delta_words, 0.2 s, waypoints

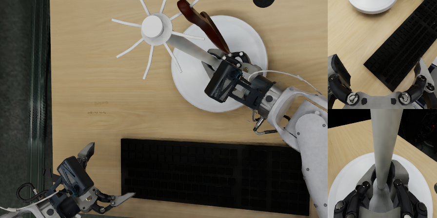R -171 788 93, -82 17 55, 55 -5 84, 18. L -353 737 -132, 61 58 54, 67 -1 -74, 126. Camera 877, -32 95 -1, 95 32 0

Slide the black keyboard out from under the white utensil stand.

R right 1 down 17 away 1 tipaway 0 close 18 L up 6 away 4 tipaway 1
